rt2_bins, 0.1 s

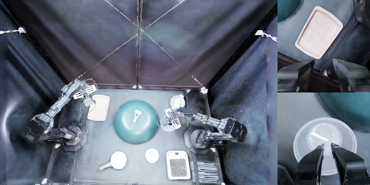R 107 -234 75, -8 21 -97, 88 48 3, 11. L 244 350 207, 2 0 -100, -48 88 -1, 35. Camera -213 4 1236, 44 -1 -90, 2 -100 2

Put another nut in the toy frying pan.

0 129 129 120 130 131 140 206 128 128 128 128 128 128 109
